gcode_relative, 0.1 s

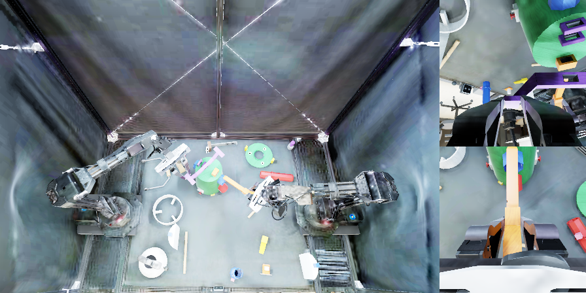R 52 -127 200, 24 40 -88, 80 -60 -6, 21. L 107 135 273, -35 -48 -80, 69 -71 12, 16. Camera -248 10 1228, 45 -1 -89, 0 -100 1

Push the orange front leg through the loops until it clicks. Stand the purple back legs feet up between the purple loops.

T1 G91 G1 X4.4 Y5.4 Z-2.1 A-0.1 B-0.7 C1.1 S0.0
T2 G91 G1 X5.2 Y1.1 Z-2.8 A-0.4 B2.0 C2.2 S0.0
